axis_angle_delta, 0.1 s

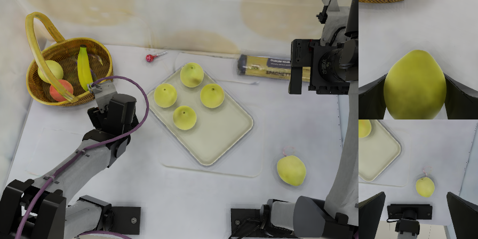R 272 -270 310, 43 1 -90, -1 -100 -1, 86. L 287 213 43, 65 33 -69, 40 -91 -6, 67. Camera -2 -22 885, 33 5 -94, 2 -100 -5

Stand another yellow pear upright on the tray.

right position: 0.0 0.0 0.0; rotation: 0.15 -0.86 0.48 0.1; gripper: 8.7
left position: -1.0 -2.2 1.9; rotation: -0.30 -0.83 -0.47 3.8; gripper: 2.6
